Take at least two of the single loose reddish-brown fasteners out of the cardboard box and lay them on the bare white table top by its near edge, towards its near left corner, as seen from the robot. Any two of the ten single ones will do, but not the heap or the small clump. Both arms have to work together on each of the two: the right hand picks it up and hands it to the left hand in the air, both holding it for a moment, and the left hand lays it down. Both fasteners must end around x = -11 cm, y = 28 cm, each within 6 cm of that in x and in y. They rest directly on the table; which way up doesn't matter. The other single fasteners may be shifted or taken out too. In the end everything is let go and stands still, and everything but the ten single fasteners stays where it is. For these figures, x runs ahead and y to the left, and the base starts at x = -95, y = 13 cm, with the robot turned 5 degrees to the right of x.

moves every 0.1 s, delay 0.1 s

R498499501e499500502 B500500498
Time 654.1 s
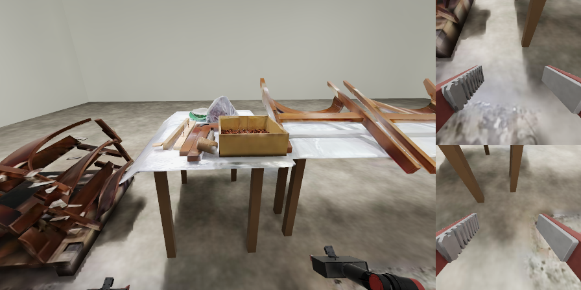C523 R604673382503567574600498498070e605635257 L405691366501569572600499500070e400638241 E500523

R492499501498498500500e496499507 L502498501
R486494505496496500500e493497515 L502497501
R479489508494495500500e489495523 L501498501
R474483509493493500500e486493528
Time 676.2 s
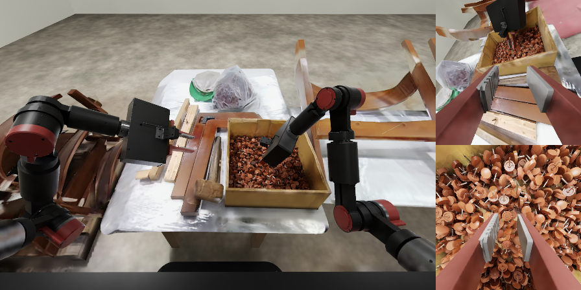C547 R536631352471594517550500587022e576610293 L479594337576559528501542409032e393610294 E500547

R499503501
R499503501
R498503501
R498503501
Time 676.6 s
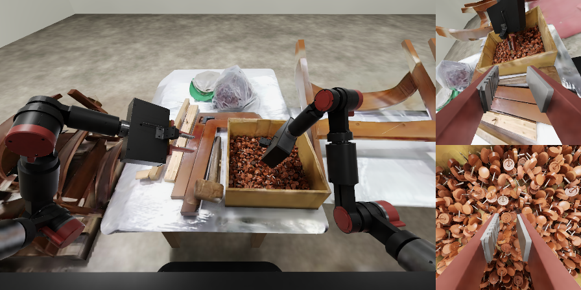C547 R535632352471594517550500587020e575610293 L479594337576559528501542409032e393610294 E500547

R499503500
R499504500e494502496
R499503501e494501497
hold
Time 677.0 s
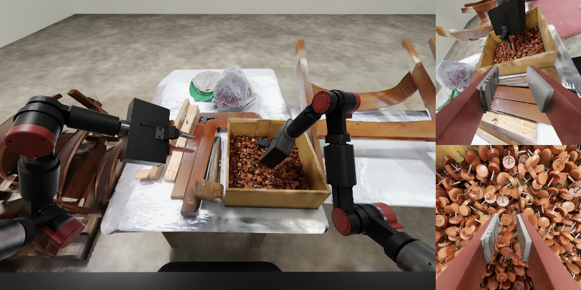C547 R535634353471594517550500587020e574611292 L479594337576559528501542409032e393610294 E500547

hold
hold
hold
R499502499500500500492
R499503498500500500492
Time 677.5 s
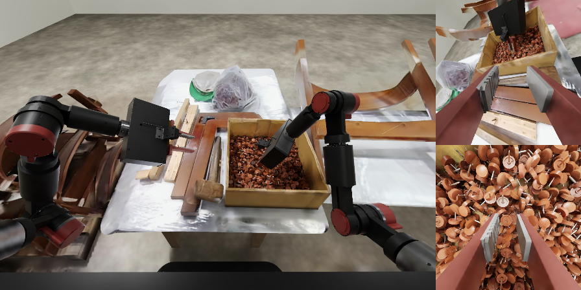C547 R535634353471594517550500587018e574611292 L479594337576559528501542409032e393610294 E500547

R500502498500500500484
R500501499500500500487
R500500500500500500495
hold
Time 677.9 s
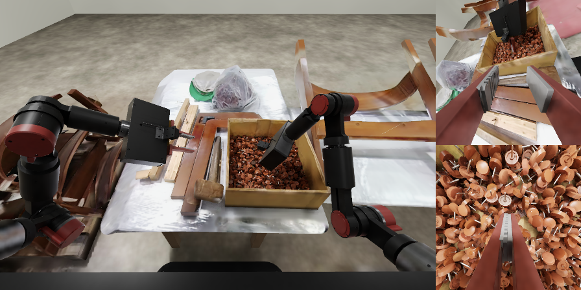C547 R535635352471594517550500587000e574612291 L479594337576559528501542409032e393610294 E500547

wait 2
R500494500
R500488500
R500486501
R500487500
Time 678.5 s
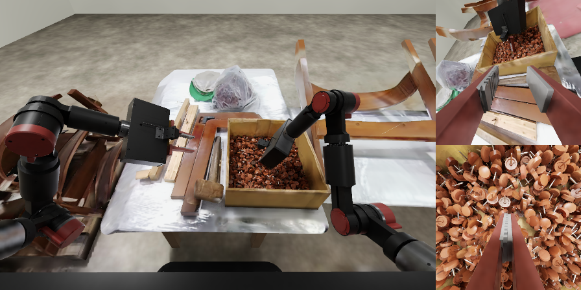C547 R534633352471594517550500587000e574611292 L479594337576559528501542409032e393610294 E500547

R500492500
R500497500
hold
hold
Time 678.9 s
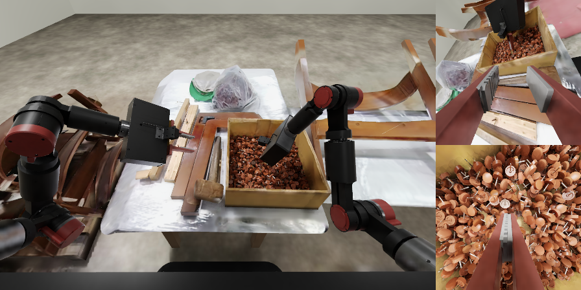C547 R534630352471594517550500587000e573609293 L479594337576559528501542409032e393610294 E500547

R498497501501499501500e501500500
R494488504505496503500e505499502
R489476507510492505500e509497505
R484465507514489506500e513496507
R479458503517485507500e516495508
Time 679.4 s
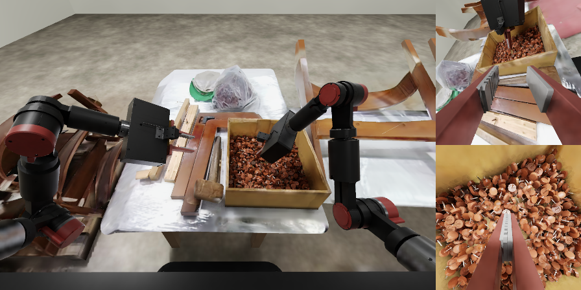C547 R532625353466591521545496589000e575609294 L479594337576559528501542409032e393610294 E500547

R476455496518482507500e518494508
R476456489518481507500e518494508
R477460482517481506500e518494507
R479466477514482505500e517493507
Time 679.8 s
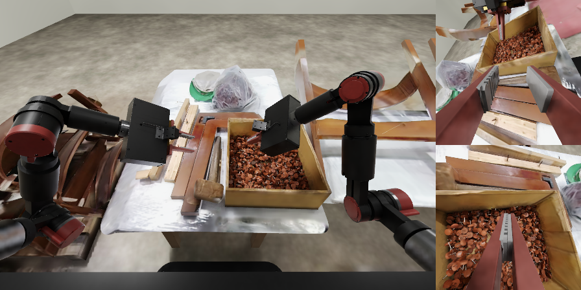C547 R520605351447578533519473594000e583606298 L479594337576559528501542409032e393610294 E500547

R482473476511484503500e515493506
R487481479508488502500e511494505
R493489487505492501500e507497502
R498496495502497500500e503499501
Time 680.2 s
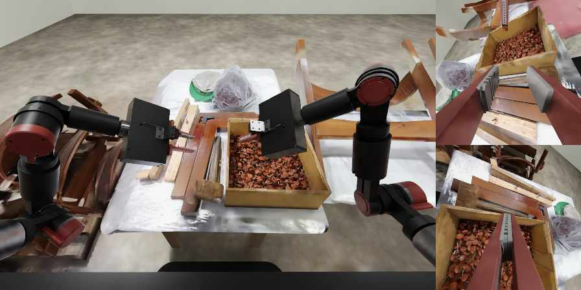C547 R514595342437571532502460592000e588604300 L479594337576559528501542409032e393610295 E500547

hold
hold
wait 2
L517500504e513498504
L554500511499499499500e540493510
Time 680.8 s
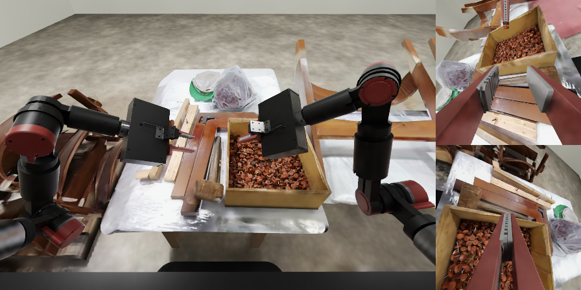C547 R513594341436570532500458591000e589604301 L479594337576559528501542409032e393610295 E500547

L581498511499500500500e560487512
L569496505501501501500e551486509
L531495500e523493503
L506498500
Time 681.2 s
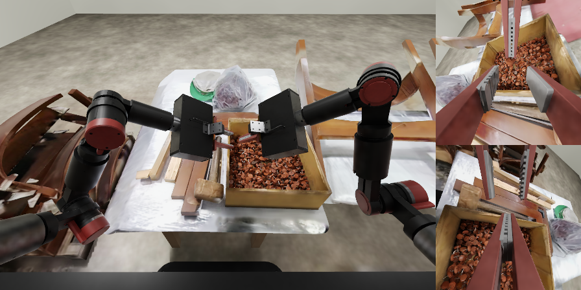C547 R513594341436570532500458591000e589604301 L506594341576559527500542409032e412606298 E500547

hold
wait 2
L502501502
L504503502
L504504502
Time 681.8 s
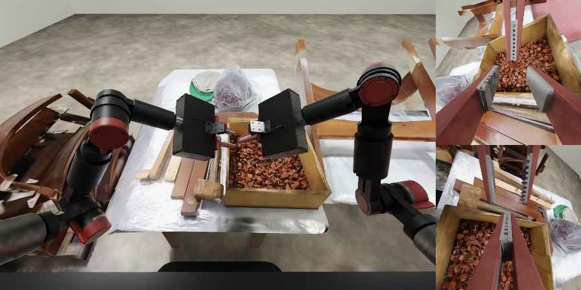C547 R513594341436570532500458591000e589604301 L507593341576559528501542409032e414605299 E500547

L504504501
L504503501
L503502501
L502502501
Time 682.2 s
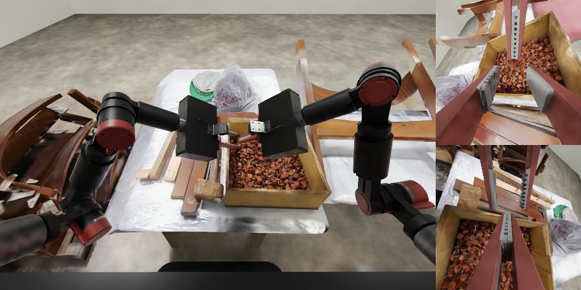C547 R513594341436570532500458591000e589604301 L508595342576559528501542409032e414606298 E500547

L502502501
L503502501
L503501501
L502501501
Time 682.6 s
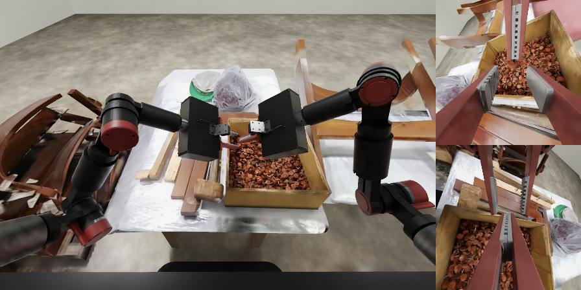C547 R513594341436570532500458591000e589604301 L509596343576559528501542409032e414606298 E500547

L502502501
L503502501
L503502501
L502501501
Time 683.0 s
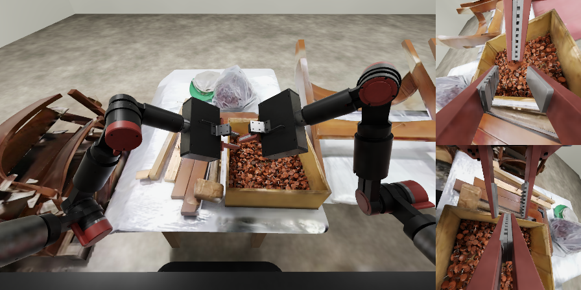C547 R513594341436570532500458591000e589603301 L510597343576559528501542409032e415606298 E500547

L502502501
L502502501
L502502501
L502501500
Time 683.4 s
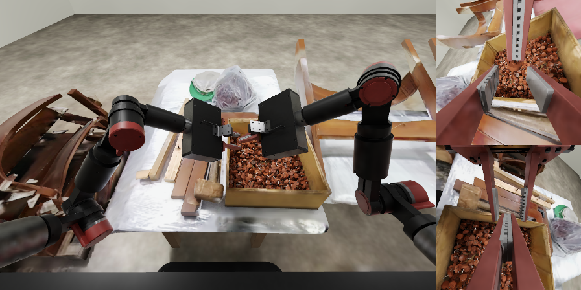C547 R513594341436570532500458591000e589603301 L511598344576559528501542409032e415607297 E500547

hold
hold
hold
L501498499500500500492
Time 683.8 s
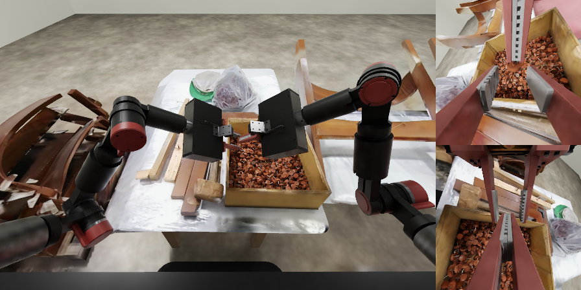C547 R513594341436570532500458591000e589603301 L512598344576559528501542409032e415607297 E500547

L502498498500500500492
L502498498
L501499499
L501499500500500500475
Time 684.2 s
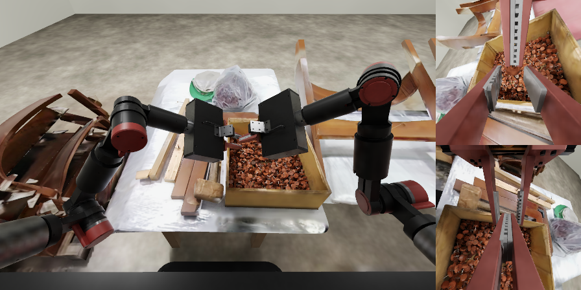C547 R513594341436570532500458591000e589603301 L512598343576559528501542409025e416607297 E500547

L500499500500500500475
L500500499500500500485
L500500500500500500487
L500499500500500500487
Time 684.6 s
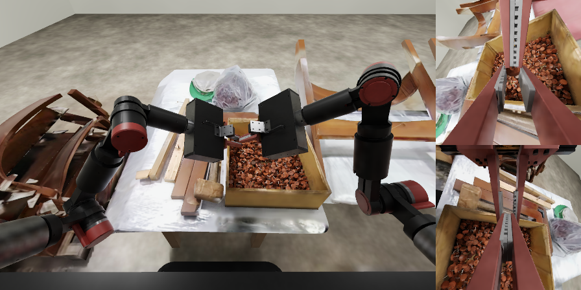C547 R513594341436570532500458591000e589603301 L512598343576559528501542409014e416606297 E500547

L500499500500500500487
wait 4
R500500500500500500520
R500500500500500500520
R500500500500500500513
hold
hold
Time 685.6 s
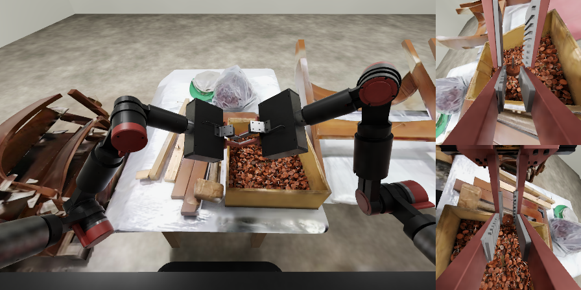C547 R513594341436570532500458591020e589603301 L512598343576559528501542409014e416606297 E500547

hold
hold
R504495498500500500510
R508491496500500500510
R507492497500500500505
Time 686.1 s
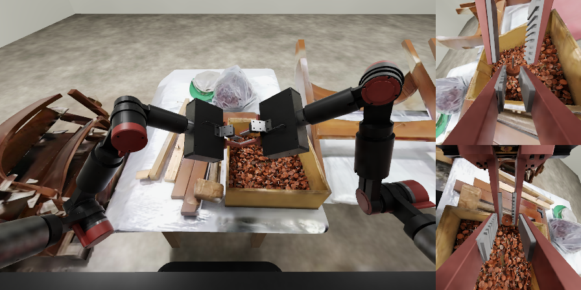C547 R514593341436570532500458591025e589603301 L512598343576559528501542409014e416606297 E500547

R503496499e494501499
Re493502498
hold
hold
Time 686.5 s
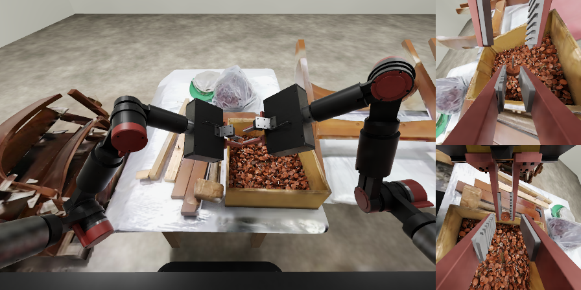C547 R516591341436569533500458591030e588602301 L512598343576559528501542409014e416607297 E500547

L493505499498499501490e496503498
L472520496492495504490e485509495
L447537490486491507490e472516490
L425550482482487511490e461520484
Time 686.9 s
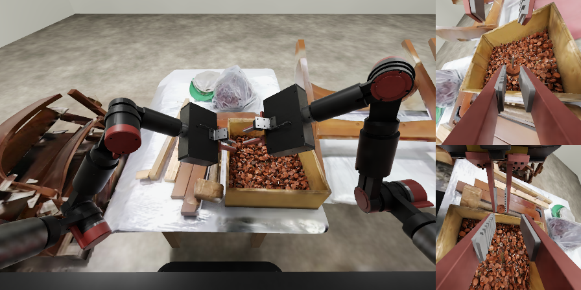C547 R516591340436570533500458591030e588602301 L505603341572564526504534406014e412609296 E500547

L409555473479485514490e454521480
L402553466480484516490e452518477
L404547462482484517490e453515476
L413537462485486516490e459510477
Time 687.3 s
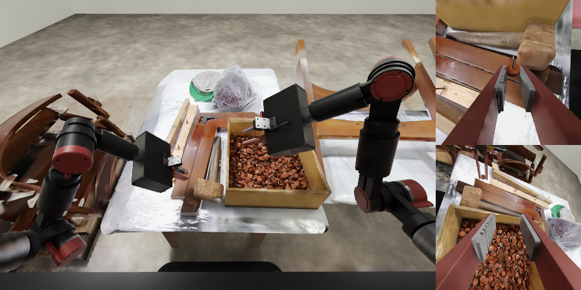C547 R515591340436570533500458591030e588602301 L466625329551584519522508403014e394617288 E500547

L431525468489489513490e468506481
L458514480494493509490e480502488
L484505492498497504490e493500496
L497500499
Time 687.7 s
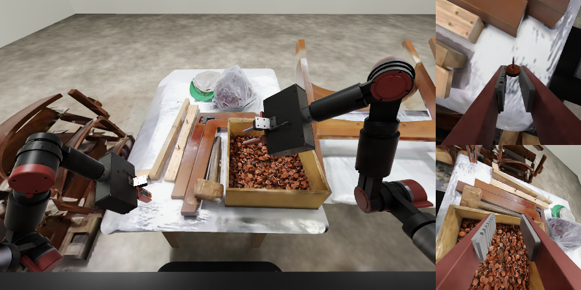C547 R515591340436570533500458591030e588602301 L442634318535593513535500406014e382619281 E500547

hold
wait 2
R500502503498502501500e500500500
R500507513493509501500e497499501
R500515526487517500500e494496503
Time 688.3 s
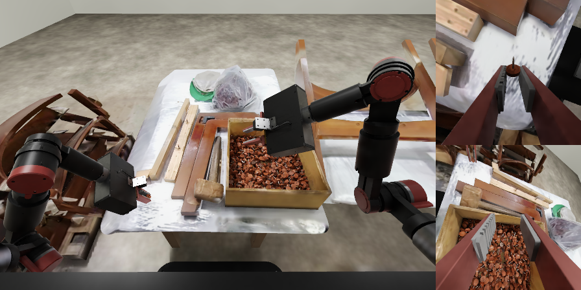C547 R516592341437570533503460592030e587602302 L442634318534593513536500407014e382619281 E500547

R501523536482523500500e491493504
R504531541479529499500e489492504
R508539542479533497500e488491504
R512543540480534496500e488491504
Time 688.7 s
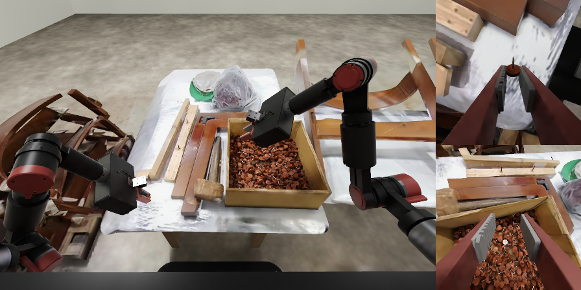C547 R519603356448579533533483593030e586602304 L444636319534593513536500407014e384621282 E500547

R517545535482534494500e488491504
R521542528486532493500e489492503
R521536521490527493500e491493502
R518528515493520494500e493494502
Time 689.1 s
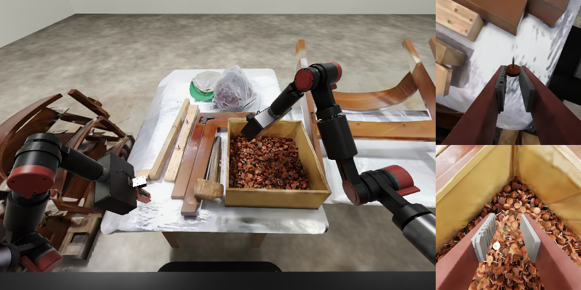C547 R527624372474591531578501563030e581599305 L444636319534593513536500407014e384621282 E500547

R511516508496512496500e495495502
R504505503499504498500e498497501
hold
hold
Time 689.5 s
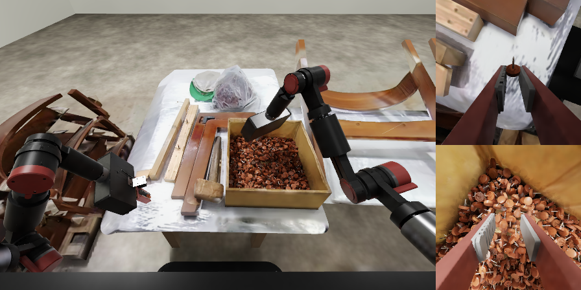C547 R531630375483594530586499550030e579597306 L444636319534593513536500407014e384621282 E500547

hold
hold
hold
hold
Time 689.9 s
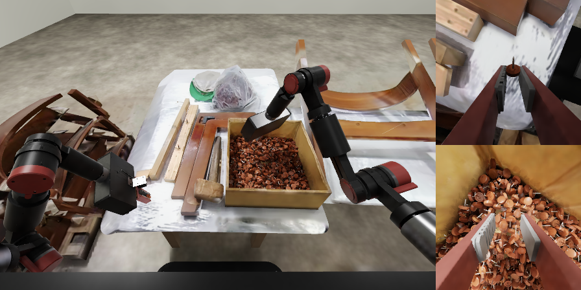C547 R531630375483594530586499550030e580597306 L444636319534593513536500407014e384621282 E500547

R501500499499499500500e501500500
R504500495499495500500e505502500
R508501490499490500500e512505499
R514501485498485500500e517507499
R517502480497481501500e521508497
